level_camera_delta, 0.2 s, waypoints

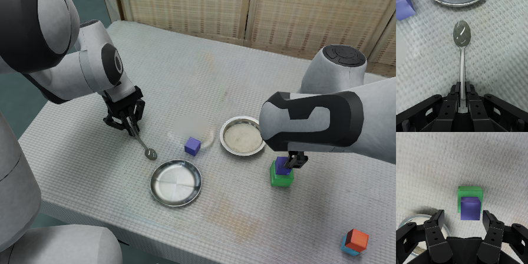R 231 692 393, -3 100 0, -6 0 -100, 58. L -188 789 523, 22 94 -26, -80 1 -60, 7. Camera 812, 1 84 55, 100 -1 0

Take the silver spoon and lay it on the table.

R473455498499495506476 L498495496499500501493
